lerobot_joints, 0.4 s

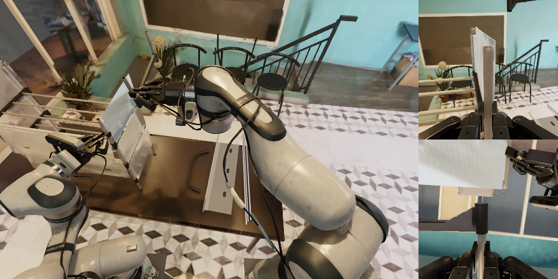R joints 29 -12 10 -107 93 133 79, 419 226 710, 8 100 -5, -99 7 -10, 12. L joints 16 -69 11 -165 -67 143 84, 392 383 525, 92 -32 -22, -32 -95 0, 14. Camera -97 -42 1116, 63 3 -78, 4 -100 0
{"right_j1.pos": 29.5, "right_j2.pos": -12.0, "right_j3.pos": 9.7, "right_j4.pos": -107.0, "right_j5.pos": 92.9, "right_j6.pos": 133.2, "right_j7.pos": 78.9, "right_grip.pos": 14, "left_j1.pos": 15.6, "left_j2.pos": -68.5, "left_j3.pos": 11.2, "left_j4.pos": -165.5, "left_j5.pos": -67.2, "left_j6.pos": 142.8, "left_j7.pos": 83.9, "left_grip.pos": 15}

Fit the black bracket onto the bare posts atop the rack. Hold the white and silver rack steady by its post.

{"right_j1.pos": 31.7, "right_j2.pos": -7.6, "right_j3.pos": 13.1, "right_j4.pos": -100.1, "right_j5.pos": 95.2, "right_j6.pos": 139.5, "right_j7.pos": 81.3, "right_grip.pos": 0, "left_j1.pos": 16.9, "left_j2.pos": -68.2, "left_j3.pos": 10.5, "left_j4.pos": -165.4, "left_j5.pos": -68.2, "left_j6.pos": 141.7, "left_j7.pos": 84.5, "left_grip.pos": 0}
